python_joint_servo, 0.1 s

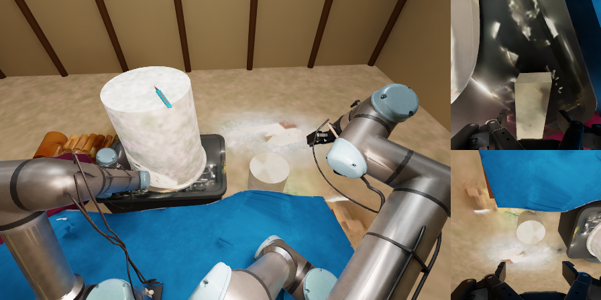R joints 44 -126 109 -95 -69 -41, 379 -369 437, 50 0 -87, 2 100 0, 88. L joints 92 -66 120 -161 -68 -53, 559 564 27, 24 40 -89, -85 52 0, 80. Camera -107 -34 945, 68 -1 -73, -3 -100 -2
right.servo_j([0.773, -2.206, 1.906, -1.657, -1.210, -0.707])
right.gripper.move(0.088)
left.servo_j([1.612, -1.145, 2.092, -2.803, -1.178, -0.918])
left.gripper.move(0.080)

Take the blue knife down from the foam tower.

left.servo_j([1.640, -1.300, 2.082, -2.638, -1.191, -0.912])
left.gripper.move(0.078)
